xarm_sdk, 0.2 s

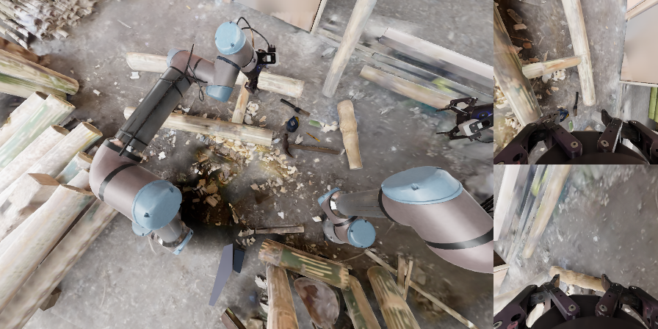R 466 -761 325, 31 17 -94, -94 -12 -33, 88. L 627 -22 361, 36 -35 -87, 80 -36 48, 88. Camera 82 7 969, 25 3 -97, 5 -100 -2
right.set_servo_cartesian([466.3, -761.3, 325.0, -160.6, 7.1, -80.4])
right.set_gripper_position(850)
left.set_servo_cartesian([627.5, -22.4, 361.1, 151.0, 8.2, 60.9])
left.set_gripper_position(850)

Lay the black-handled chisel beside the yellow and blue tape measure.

right.set_servo_cartesian([466.4, -761.3, 325.0, -160.6, 7.1, -80.4])
left.set_servo_cartesian([628.5, -23.9, 359.0, 151.0, 8.2, 60.9])
